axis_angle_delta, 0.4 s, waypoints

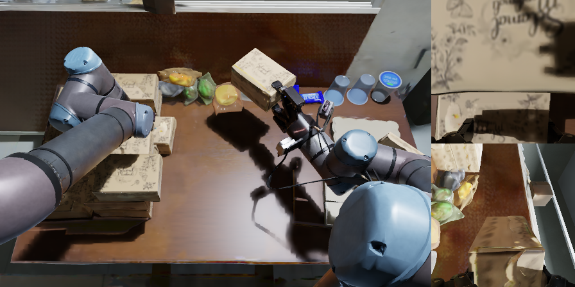R 612 -149 217, 86 51 5, -3 -4 100, 73. L 580 244 67, 0 -24 -97, 0 97 -24, 87. Camera 43 11 947, 49 -1 -87, 0 -100 1

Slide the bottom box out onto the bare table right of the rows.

right position: 0.0 0.0 0.0; rotation: 0.07 -0.68 0.73 0.1; gripper: 7.3
left position: 0.0 -3.6 0.0; rotation: 0.78 -0.45 -0.42 0.1; gripper: 8.8
